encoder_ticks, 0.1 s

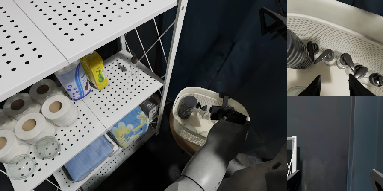R joints 12 -5 -4 147 -4 -22 0, 457 -236 340, 92 2 38, 0 -100 4, 89. L joints 40 30 -91 -112 74 29 -49, 378 -134 -134, 47 -45 -76, -69 -72 0, 36. Camera 340 400 610, 40 -35 -85, -66 -76 1
2182,1994,2006,3718,2006,1793,2043,89,2500,2386,1014,777,2896,2382,1493,36

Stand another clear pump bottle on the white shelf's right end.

2182,1994,2006,3718,2006,1793,2043,89,2457,2356,1043,807,2855,2394,1495,37
